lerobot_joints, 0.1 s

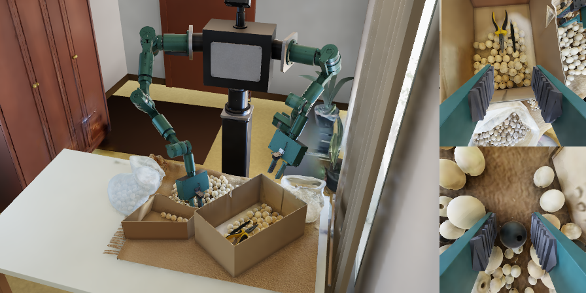R joints -37 89 19 -37 48 50 -6, 506 -62 24, 28 21 -94, 85 -51 14, 36. L joints 42 108 -98 -102 7 123 29, 465 265 263, 34 -32 -88, -68 -73 1, 40. Camera 1853 384 1335, -80 -20 -56, -24 97 0
{"right_j1.pos": -37.2, "right_j2.pos": 89.3, "right_j3.pos": 18.6, "right_j4.pos": -37.1, "right_j5.pos": 47.7, "right_j6.pos": 50.2, "right_j7.pos": -5.6, "right_grip.pos": 45, "left_j1.pos": 42.1, "left_j2.pos": 107.5, "left_j3.pos": -98.0, "left_j4.pos": -102.0, "left_j5.pos": 6.7, "left_j6.pos": 123.1, "left_j7.pos": 28.8, "left_grip.pos": 50}

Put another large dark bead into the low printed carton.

{"right_j1.pos": -37.2, "right_j2.pos": 89.1, "right_j3.pos": 18.3, "right_j4.pos": -37.4, "right_j5.pos": 47.5, "right_j6.pos": 50.4, "right_j7.pos": -5.0, "right_grip.pos": 44, "left_j1.pos": 42.2, "left_j2.pos": 107.6, "left_j3.pos": -97.9, "left_j4.pos": -101.7, "left_j5.pos": 6.8, "left_j6.pos": 123.2, "left_j7.pos": 28.9, "left_grip.pos": 50}
